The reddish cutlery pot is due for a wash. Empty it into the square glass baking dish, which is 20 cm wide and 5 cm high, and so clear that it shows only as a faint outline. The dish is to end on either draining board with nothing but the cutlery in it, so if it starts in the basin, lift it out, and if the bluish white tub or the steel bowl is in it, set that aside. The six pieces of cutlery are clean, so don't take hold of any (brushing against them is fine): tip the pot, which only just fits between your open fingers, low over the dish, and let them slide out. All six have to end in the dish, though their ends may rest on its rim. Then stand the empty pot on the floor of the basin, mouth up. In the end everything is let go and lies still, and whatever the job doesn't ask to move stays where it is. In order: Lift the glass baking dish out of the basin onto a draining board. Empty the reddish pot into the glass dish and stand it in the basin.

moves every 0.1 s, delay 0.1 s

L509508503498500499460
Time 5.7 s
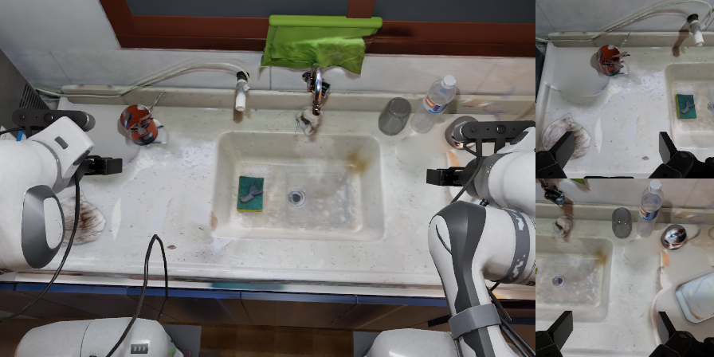C567 R588700336502589545600498500088e570651187 L410698342502588548600500496088e422652191

L517516506497500498460
L528525510495501497460
L536530514494501496460
L533527514494500496467
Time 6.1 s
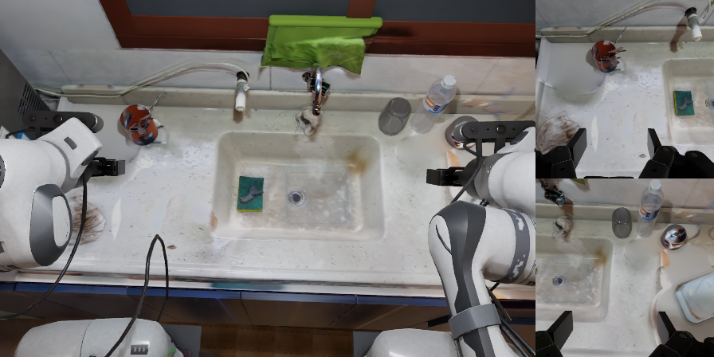C567 R588700336502589545600498500088e570651187 L413703342504589545600499495063e421650193

L534528515494500496476
L535528516494499496485
L538530517494499495494
L531524514495499496500
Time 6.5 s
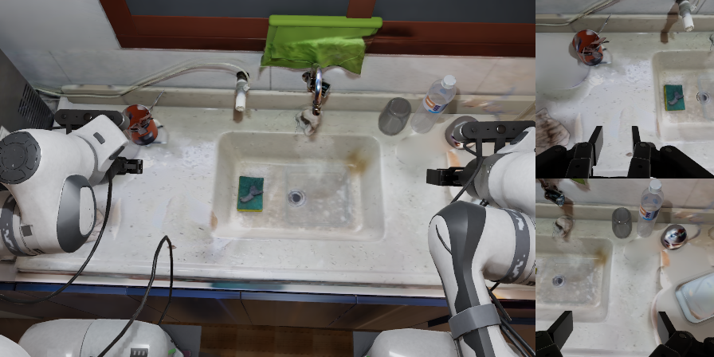C567 R588700336502589545600498500088e570651187 L423711345507592539600495494034e419644199

L532526514495499496500
L533526515494499496500
L538529516494499495500
L532523515495499496500
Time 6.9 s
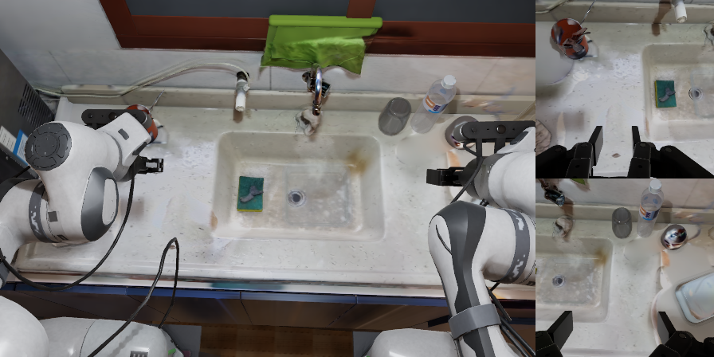C567 R588700336502589545600498500088e570651187 L431719348510594534599492494034e417637208

L533524516494499496500
L535524517494499496500
L539527519493500495500
L534522517494499496500
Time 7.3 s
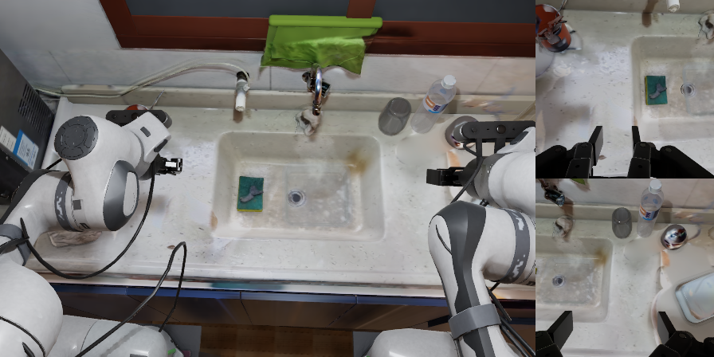C567 R588700336502589545600498500088e570651187 L439728351513595529599488493034e417631218

L534524518494499496500
L536525519494499496500
L540528520493499495500
L534523517494499496500
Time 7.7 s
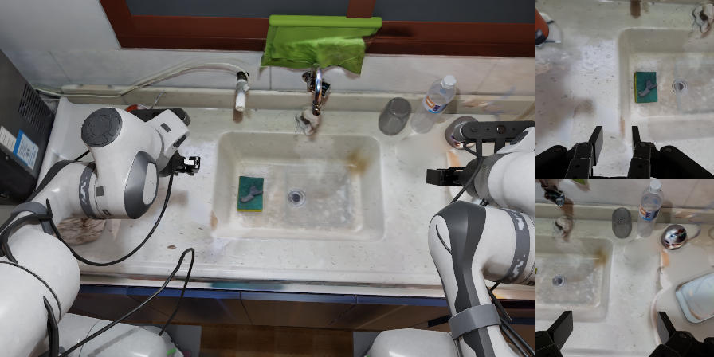C567 R588700336502589545600498500088e570651187 L448735354517596523599484493034e417627231

L535525518494499496500
L536526519494499496500
L540529520494499496500
L534524518495500497500
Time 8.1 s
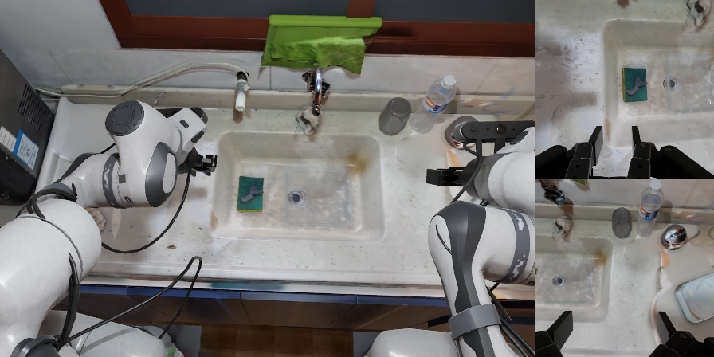C567 R588700336502589545600498500088e570651187 L457743357520597516598481494034e419624244

L535526518495500497500
L536527519494500496500
L540529519494500495500
L534525518495500496500
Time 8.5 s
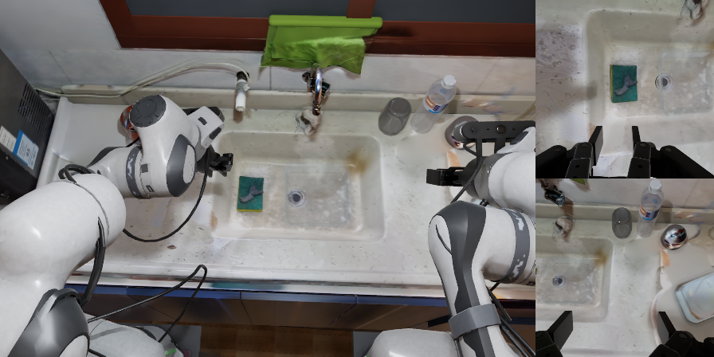C567 R588700336502589545600498500088e570651187 L465751360523597510597478495034e423623257

L535527519495501496500
L536528519495501496500
L539530520495501495500
L534525518496501496500
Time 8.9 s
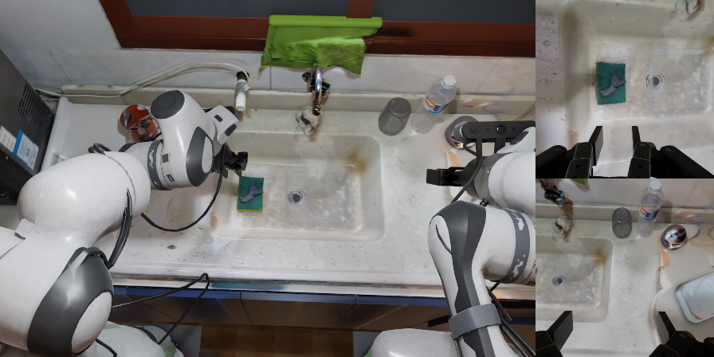C567 R588700336502589545600498500088e570651187 L474759363526596504597474497034e427625270

L535527518496501496500
L536528519495502496500
L539531520495502495500
L534526517496501496500
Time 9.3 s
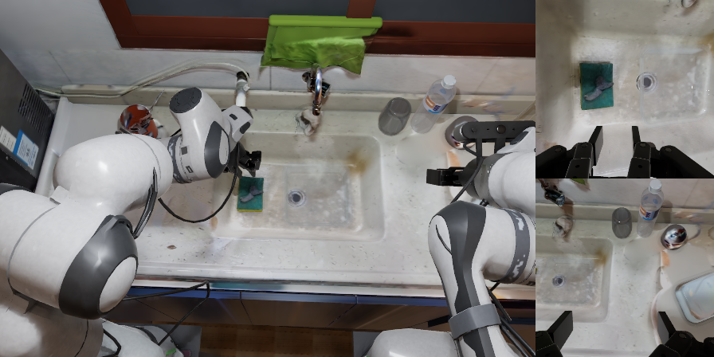C567 R588700336502589545600498500088e570651187 L482767366529596499596471498034e432629281

L533529515496501496500
L533532515496501496500
L535535515495501495500
L528528513497501496500
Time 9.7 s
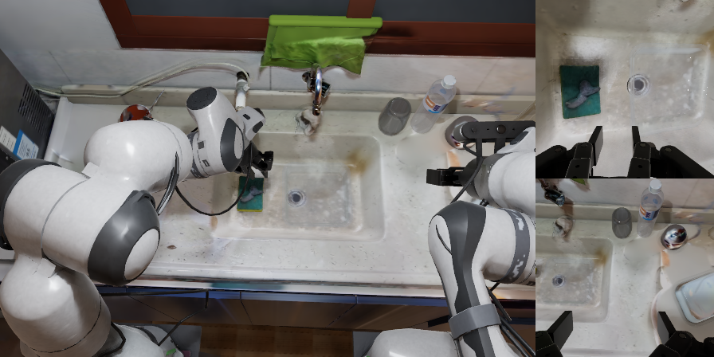C567 R588700336502589545600498500088e570651187 L490776369531595494595469498034e437635292

L526532512497501496500
L525535511498501497500
L526539511499501497500
L521530510500500497500
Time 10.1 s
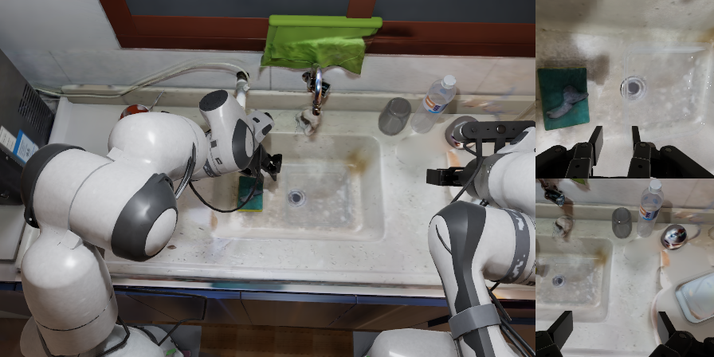C567 R588700336502589545600498500088e570651187 L496786370533594490594467499034e440641300

L519530509
L516527508
L514525507501500497500
L513522506
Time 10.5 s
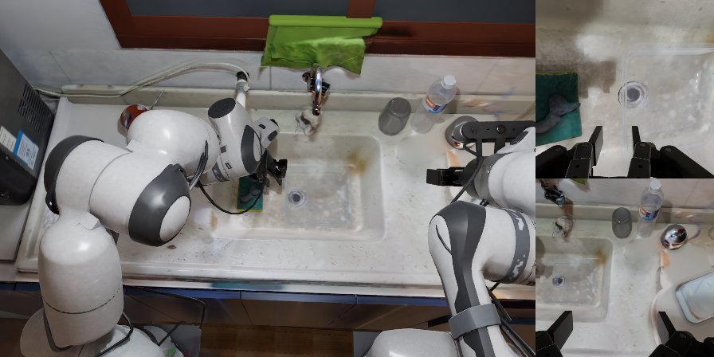C567 R588700336502589545600498500088e570651187 L500795371533594489594466499034e443647307

L511515506
L510512506
L509510506
L508509506
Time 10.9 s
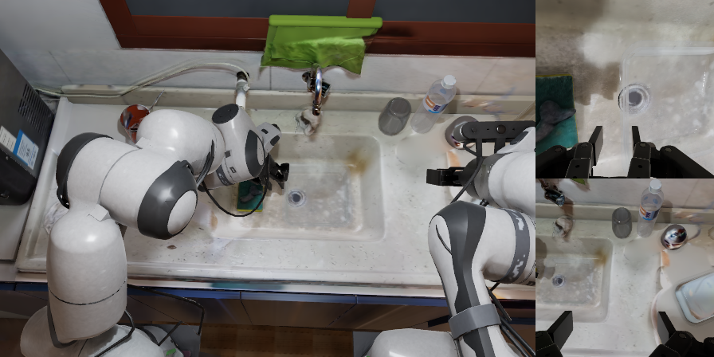C567 R588700336502589545600498500088e570651187 L501801371534593489594466499034e444651310

L508509506
L508509505
L508509505
L508508505
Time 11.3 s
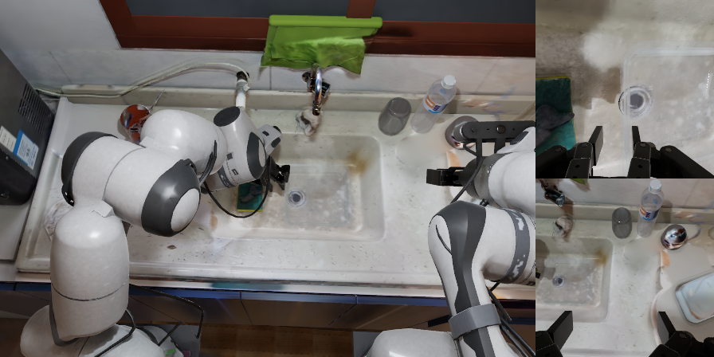C567 R588700336502589545600498500088e570651187 L502804371534593489594466499034e445653312

L507505505
L506502506
L506500506
L506499506
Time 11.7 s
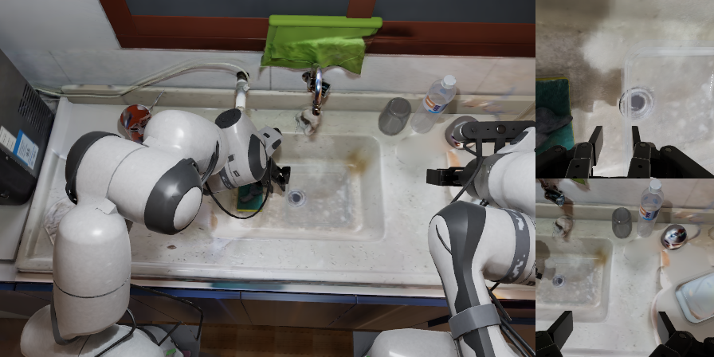C567 R588700336502589545600498500088e570651187 L502806371534593489594466499034e446655313

L506499505
L505499505
L504499504
L503500503
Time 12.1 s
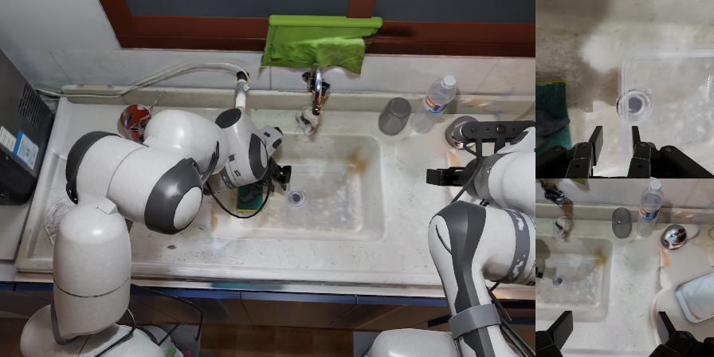C567 R588700336502589545600498500088e570651187 L503805371535593489594465499034e446655313

hold
hold
hold
hold
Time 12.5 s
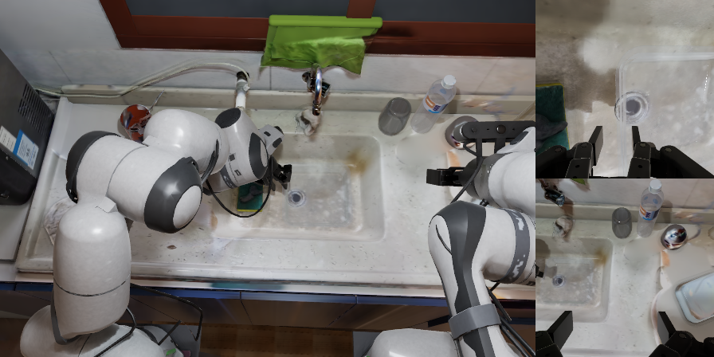C567 R588700336502589545600498500088e570651187 L504806372536593490593464499034e445655314

hold
L503505497
L507512494
L509517494
L510519494
L508518496
L507515498
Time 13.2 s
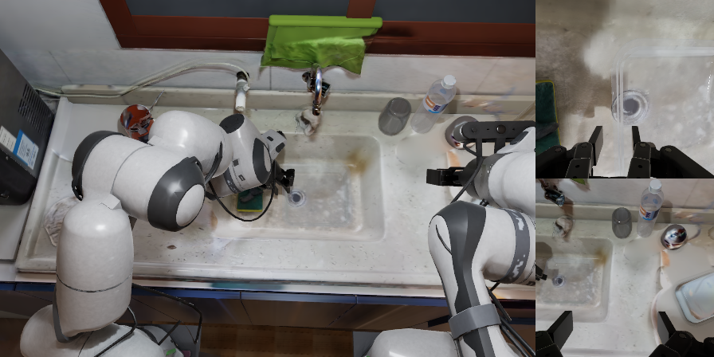C567 R588700336502589545600498500088e570651187 L506810370536593490593464499034e446658315

L506511500
L505509500
L505509500
L505509499
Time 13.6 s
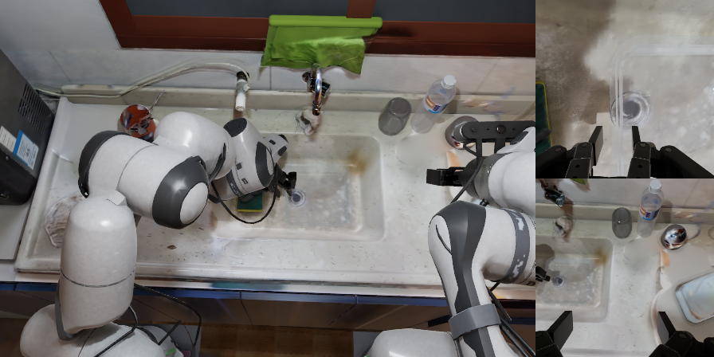C567 R588700336502589545600498500088e570651187 L507813370536593489593464499034e447661317

L505509499
L504507499
L503504500
L502502500
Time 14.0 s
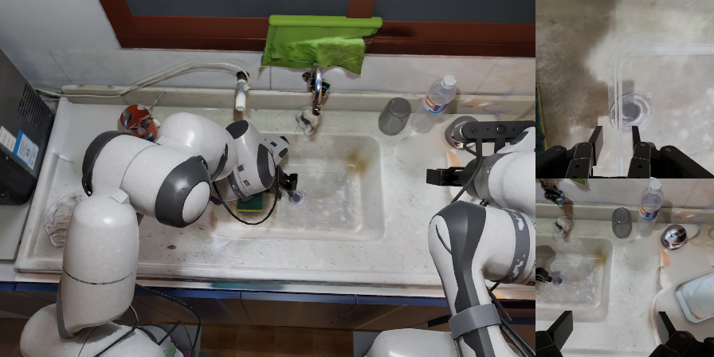C567 R588700336502589545600498500088e570651187 L508815370536593489593463500034e448662318

hold
hold
hold
hold
hold
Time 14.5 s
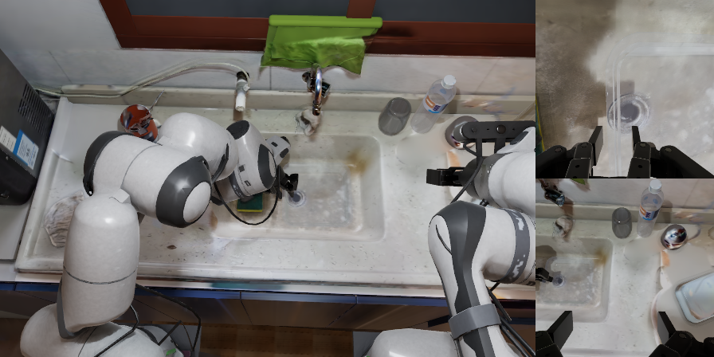C567 R588700336502589545600498500088e570651187 L509815369536593490593463499034e448663318

L498501501
L497501501
L498500501
hold
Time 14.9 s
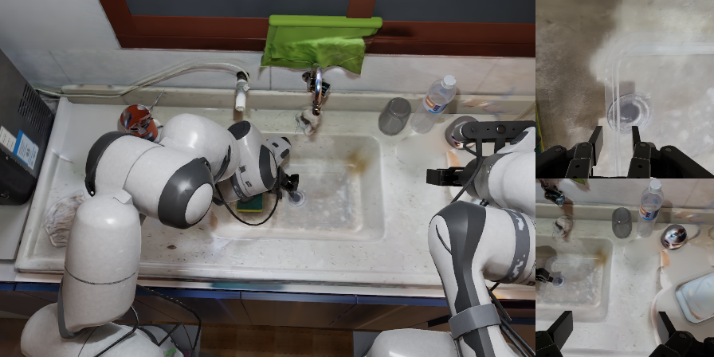C567 R588700336502589545600498500088e570651187 L509816370536593490593464499034e449663317

hold
hold
hold
L500500499499499500466
L500500499499499500466
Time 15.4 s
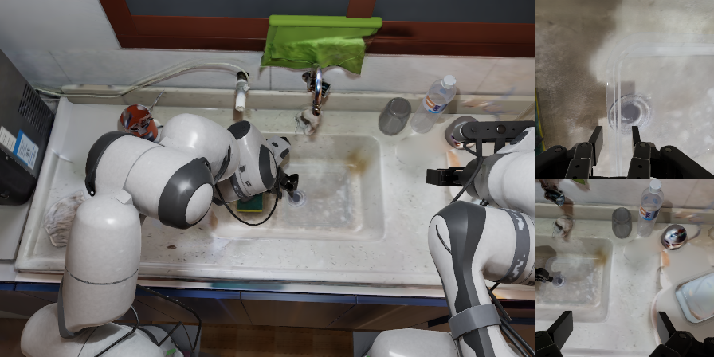C567 R588700336502589545600498500088e570651187 L509816370536593490593464499033e449663317

L500500500499499500469
L500500499499500500479
L500500499499500500488
L500500499499500500492
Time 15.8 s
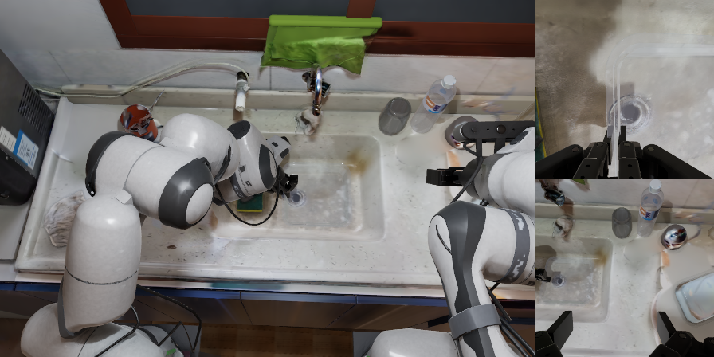C567 R588700336502589545600498500088e570651187 L508816370536593490593464499009e449663317

L500500499499500500492
L500500499499500500492
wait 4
L500491499
L500482499
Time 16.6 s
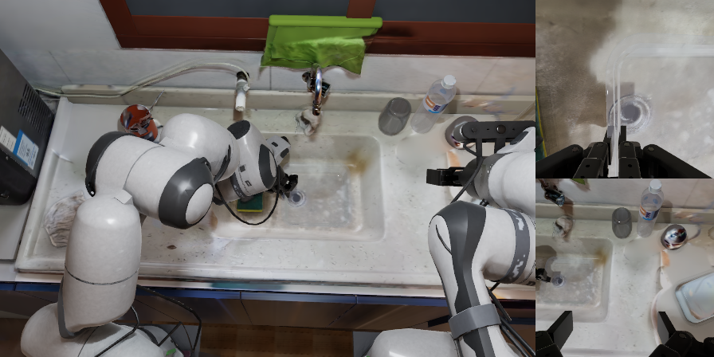C567 R588700336502589545600498500088e570651187 L508816370536593490593464499009e449663317

L494469497500499500492
L488456496500498500492
L475442493501496500492
L464430489502495500492
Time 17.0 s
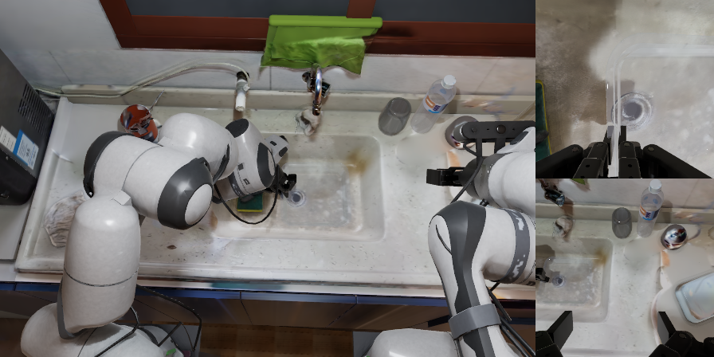C567 R588700336502589545600498500088e570651187 L507814369535593489594465502009e448660316

L469437489502496499492
L459436484501495499492
L450435481501493499492
L441433478502491499492
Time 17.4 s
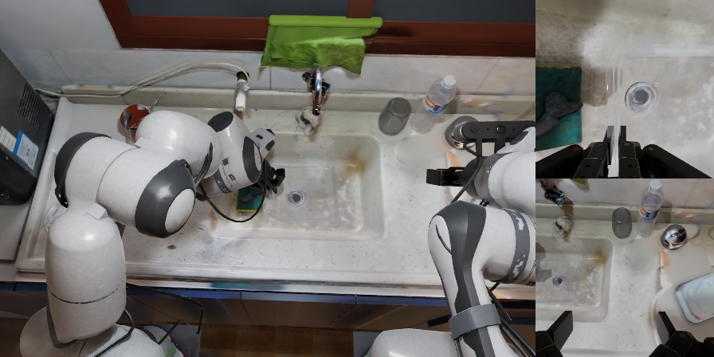C567 R588700336502589545600498500088e570651187 L497802368535593490594466506009e443650309

L454444482502493498492
L451442480503494498492
L455448482503494498492
L454452484504494498492
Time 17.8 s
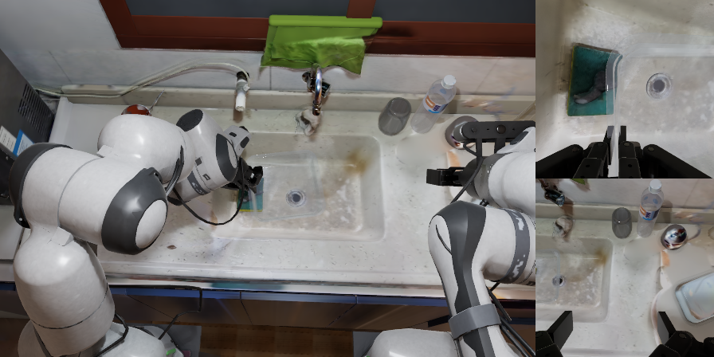C567 R588700336502589545600498500088e570651187 L482791363535593492593466516009e435639300

L453456486504494498492
L465463489504496498492
L464467491504496498492
L462471493505495498492
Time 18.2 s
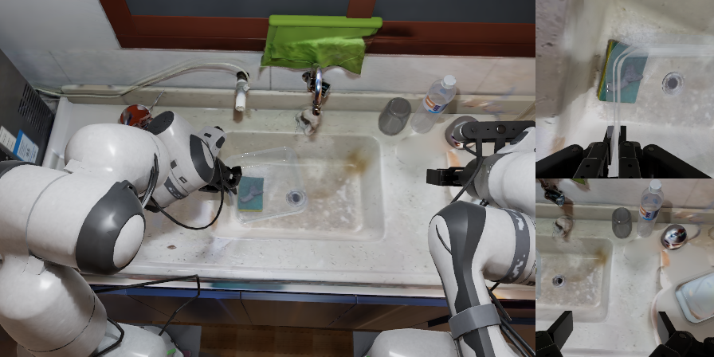C567 R588700336502589545600498500088e570651187 L469784360535593494591467523009e430633291

L457473494505494498492
L464475495505495498492
L463476496505495498492
L461478497505494498492
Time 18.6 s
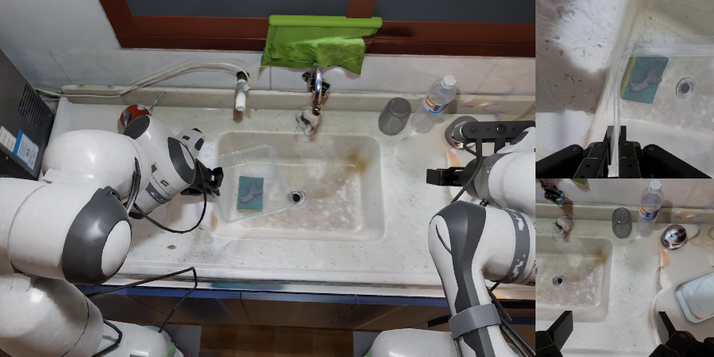C567 R588700336502589545600498500088e570651187 L458782358535594497590467530009e427630287

L457479497505493498492
L463480498505494498492
L462480498505494498492
L461480498505494498492
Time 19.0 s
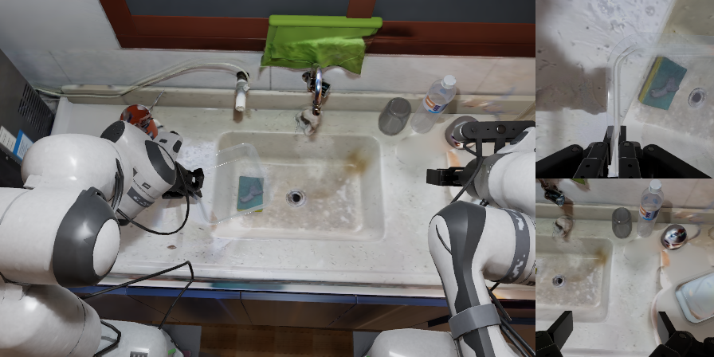C567 R588700336502589545600498500088e570651187 L445782356535594500587468537009e424629284

L458480498505493498492
L464480499505495498492
L463480499506494498492
L461480499506494498492
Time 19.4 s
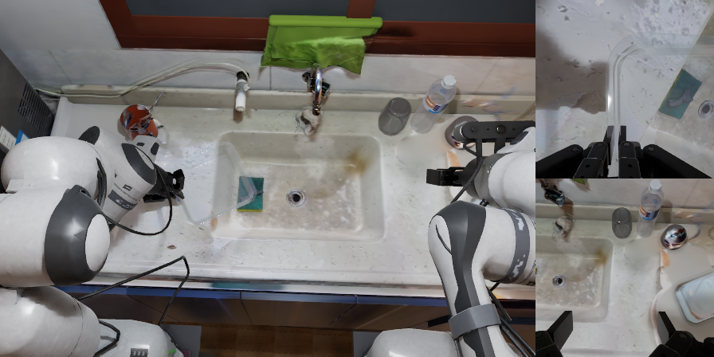C567 R588700336502589545600498500088e570651187 L433782355535594502584468544009e421629283

L457481498506493498492
L464481499505494498492
L463483499505494498492
L462484499505494499492
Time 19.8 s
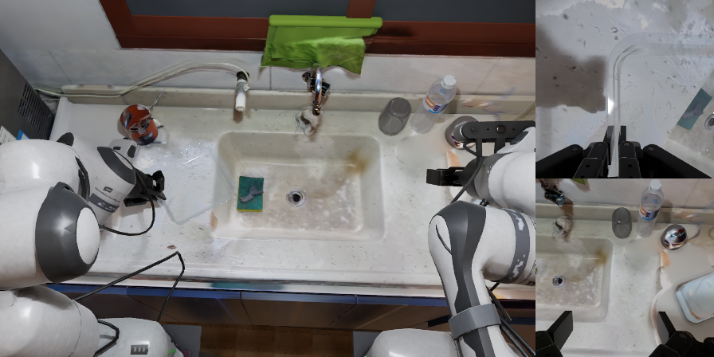C567 R588700336502589545600498500088e570651187 L420782354534594506579468552009e418628282

L461486499506494499492
L463491499506495499492
L469495500505496499492
L476498501505497499492
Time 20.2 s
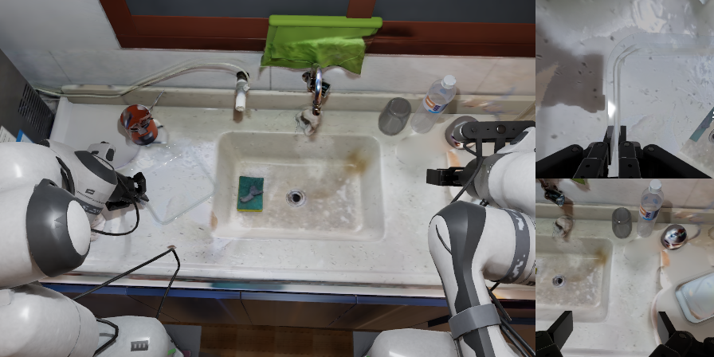C567 R588700336502589545600498500088e570651187 L409783353534594509575467557009e415628281

L485498503504499499492
L491500506505500499492
L494500508505500499492
L494500510505501500492
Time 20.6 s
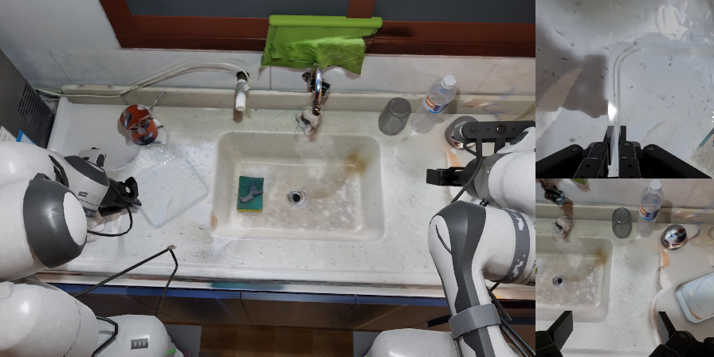C567 R588700336502589545600498500088e570651187 L404785351534593510573467560009e413629283

L493500510505501500492
L492499511505501501492
L493499511506501501492
L493501510505501501492
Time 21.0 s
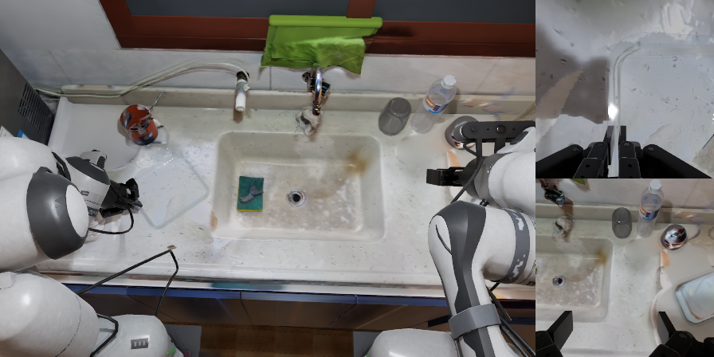C567 R588700336502589545600498500088e570651187 L404788351535593510572466560009e413630286

L494501508505501501492
L494501506504501502492
L494500505504501502492
L494500504503500502492
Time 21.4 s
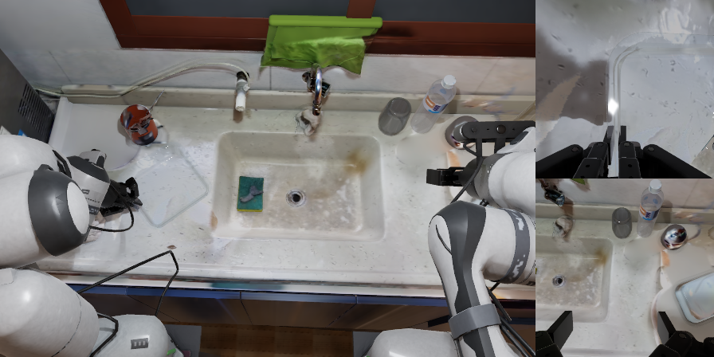C567 R588700336502589545600498500088e570651187 L404788352536593511572465559009e413631287

L495499504503500502492
L495499504503500502492
L495499503503501501492
L497498502
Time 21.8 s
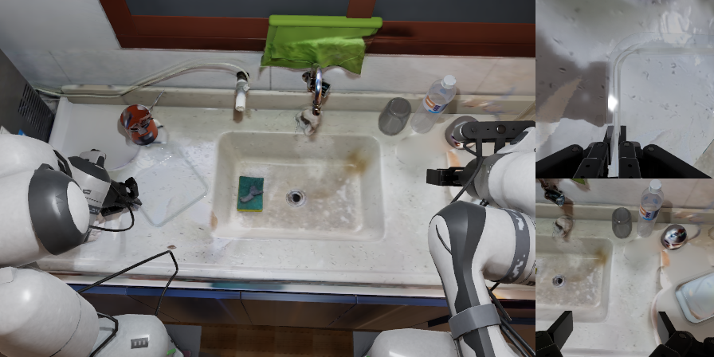C567 R588700336502589545600498500088e570651187 L403789353534593512573465559009e413631287

L498497502
L499497502
L501497502
L501497502
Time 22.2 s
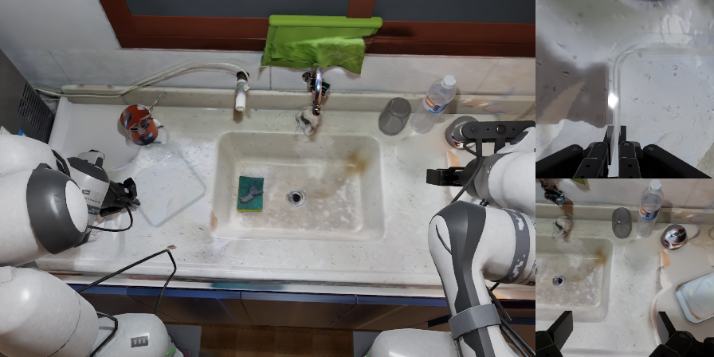C567 R588700336502589545600498500088e570651187 L402789353534593513573465558009e412631288

L501497502
L501497502
L501497502
L501497501
L501497501
L501498500
L501498500
L501498500
L501498500
L501498500
L501498499
L501498499
L501499499
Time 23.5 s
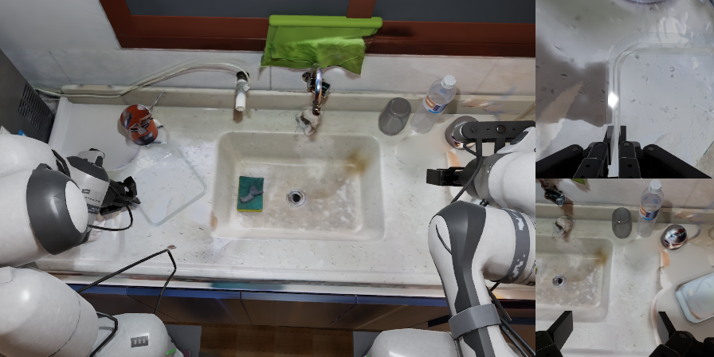C567 R588700336502589545600498500088e570651187 L402788354534593514573464558009e412631287

L501499498
L501500498
L501500498
L501500498500500500540
L501499498500500500540
